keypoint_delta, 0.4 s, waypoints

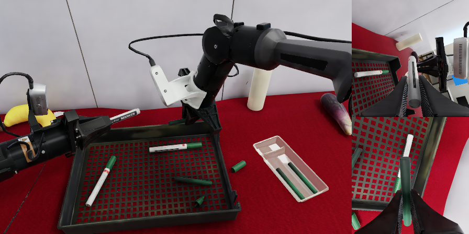R 18 429 449, -26 94 19, -38 -29 88, 8. L -160 390 397, 79 15 60, 37 -90 -25, 13. Camera 570, -2 69 73, 100 3 0

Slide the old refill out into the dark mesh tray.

R491539486523503492538513481 L474500537497512501506489494
